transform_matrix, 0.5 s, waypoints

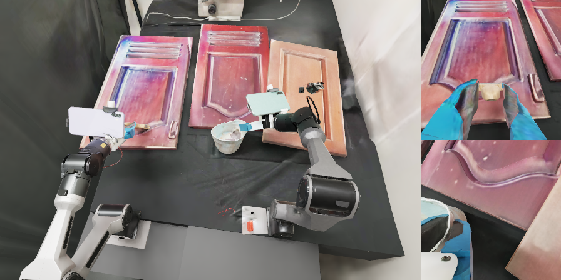R 329 -163 91, 46 42 -79, 34 -90 -28, 7. L 310 259 164, 80 -8 -59, -9 -100 1, 24. Camera -160 -35 883, 48 0 -88, -1 -100 -1
right matrix: 0.821 0.339 0.459 0.329 0.139 -0.899 0.416 -0.163 0.554 -0.278 -0.785 0.091; gripper: 0.007
left matrix: 0.590 -0.094 0.802 0.310 -0.046 -0.995 -0.083 0.259 0.806 0.012 -0.591 0.164; gripper: 0.024

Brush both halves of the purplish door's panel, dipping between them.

right matrix: 0.821 0.339 0.460 0.329 0.137 -0.898 0.417 -0.163 0.554 -0.279 -0.784 0.091; gripper: 0.005
left matrix: 0.623 -0.094 0.776 0.285 -0.050 -0.995 -0.081 0.261 0.780 0.011 -0.625 0.156; gripper: 0.000
